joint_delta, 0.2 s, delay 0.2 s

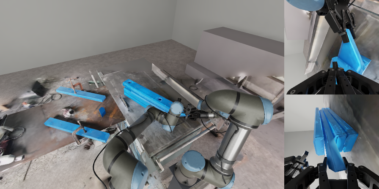R joints -142 -114 -115 -96 158 -53, 341 -626 119, 57 79 -23, -19 -14 -97, 44. L joints -153 -150 -39 -33 101 81, 388 -567 211, 48 -56 -67, -44 51 -74, 0. Camera -154 29 993, 67 -33 -66, -44 -90 0

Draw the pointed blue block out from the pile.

R499501497507503506460 L500501500500500500499
